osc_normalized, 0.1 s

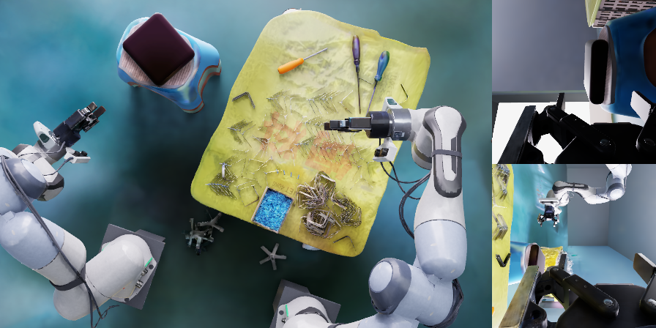R 581 -124 276, -34 94 0, 0 0 100, 88. L 429 546 51, 87 -50 0, 0 0 -100, 88. Camera 410 51 1592, 0 0 -100, 33 -94 0

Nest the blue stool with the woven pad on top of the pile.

[0.000, 0.000, 0.000, 0.000, 0.000, 0.000, -0.99, 0.001, -0.001, -0.002, 0.000, 0.000, 0.000, -1.00]
